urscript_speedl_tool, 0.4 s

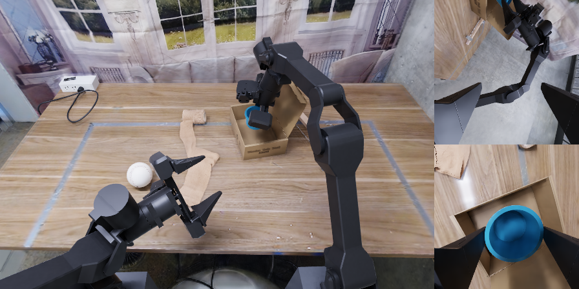R 114 538 629, -17 95 24, 20 -21 96, 71. L -25 447 324, 83 -9 55, -37 -83 42, 86. Camera 658, -1 73 68, 100 2 0

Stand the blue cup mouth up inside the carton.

speedl(in_tool([-0.028, -0.020, 0.132, 0.16, -0.07, -0.03]), a=5) # right
rq_move(165) # right
speedl(in_tool([0.000, 0.000, 0.000, 0.00, 0.00, 0.00]), a=5) # left
rq_move(0) # left
